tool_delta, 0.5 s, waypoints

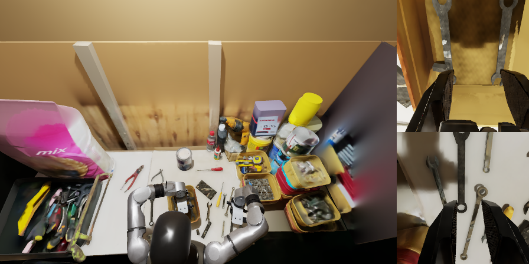R 210 933 248, -3 98 -18, -98 1 20, 22. L -69 948 308, 3 100 -3, -98 2 -21, 44. Camera 1051, 2 75 66, 100 -2 0

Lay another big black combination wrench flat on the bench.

R500500500500500500499 L499477508501498498501
